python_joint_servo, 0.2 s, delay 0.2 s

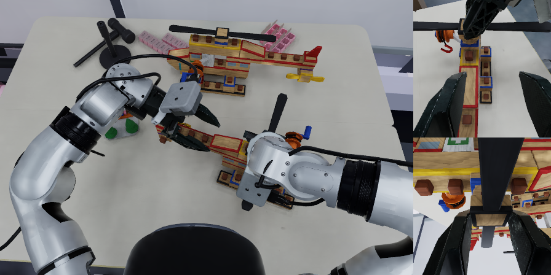R joints -138 -68 112 -35 2 10 71, 272 -116 202, 45 -17 -87, 35 94 0, 31. L joints -95 51 -69 21 -62 14 -78, 281 -8 234, -30 -81 -50, -94 34 0, 49. Camera 63 -5 700, 42 1 -91, 1 -100 0
right.servo_j([-2.402, -1.191, 1.949, -0.618, 0.036, 0.174, 1.233])
right.gripper.move(0.031)
left.servo_j([-1.653, 0.896, -1.201, 0.366, -1.088, 0.247, -1.359])
left.gripper.move(0.049)

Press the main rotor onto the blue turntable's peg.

right.servo_j([-2.420, -1.200, 1.947, -0.595, 0.058, 0.118, 1.253])
right.gripper.move(0.000)
